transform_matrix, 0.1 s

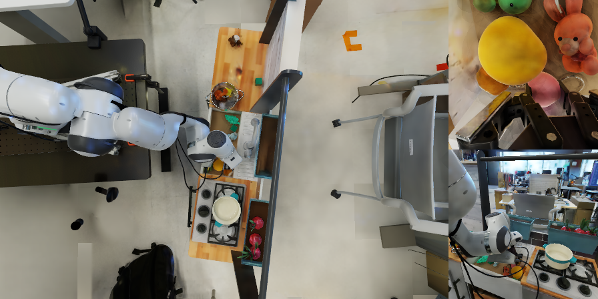R 694 -198 -73, 17 -23 -96, 9 97 -22, 33. Camera 660 -190 1092, 0 4 -100, 100 -2 0
matrix: -0.981 0.090 0.173 0.694 0.047 0.971 -0.234 -0.198 -0.189 -0.222 -0.957 -0.073; gripper: 0.033

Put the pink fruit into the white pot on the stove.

matrix: -0.981 0.092 0.173 0.690 0.050 0.971 -0.232 -0.195 -0.189 -0.219 -0.957 -0.060; gripper: 0.000
